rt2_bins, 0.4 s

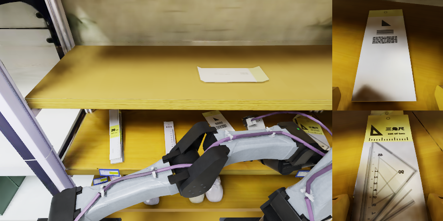R 211 -475 29, 85 -17 -49, -20 -98 -2, 77. L 269 -229 28, 82 27 -50, 30 -95 -3, 92. Camera -155 6 526, 76 1 -65, 0 -100 -1

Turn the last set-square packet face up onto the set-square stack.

0 127 129 132 129 127 127 22 142 139 126 131 123 126 0
